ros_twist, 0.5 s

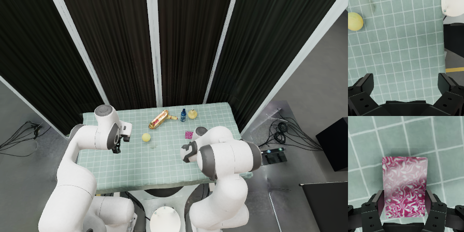R 398 -195 34, -1 0 -100, -100 9 1, 52. L 330 248 317, 0 2 -100, -100 2 0, 85. Camera -82 -40 1265, 54 0 -84, 3 -100 2

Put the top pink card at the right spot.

right_twist: {linear: {x: -0.005, y: -0.002, z: -0.023}, angular: {x: 0.00, y: 0.00, z: 0.00}}
right_gripper: {position: 0.018}
left_twist: {linear: {x: 0.000, y: 0.000, z: 0.000}, angular: {x: 0.00, y: 0.00, z: 0.00}}
left_gripper: {position: 0.085}
